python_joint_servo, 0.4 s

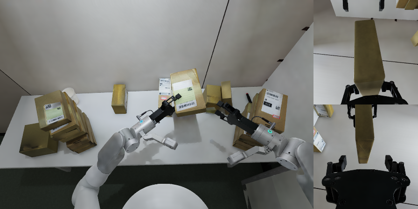R joints 82 97 -67 -120 6 -26 15, 424 -206 438, 65 75 -8, -5 15 99, 70. L joints -38 24 33 -115 34 3 -28, 482 -54 408, 59 -79 17, 1 -21 -98, 39. Camera 105 -3 1030, 50 5 -87, 2 -100 -4
right.servo_j([1.434, 1.690, -1.173, -2.092, 0.107, -0.462, 0.260])
right.gripper.move(0.070)
left.servo_j([-0.658, 0.421, 0.583, -2.014, 0.597, 0.060, -0.485])
left.gripper.move(0.039)

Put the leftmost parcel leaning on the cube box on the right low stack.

right.servo_j([1.434, 1.691, -1.173, -2.093, 0.107, -0.461, 0.260])
left.servo_j([-0.712, 0.375, 0.639, -2.019, 0.694, 0.167, -0.519])
left.gripper.move(0.000)
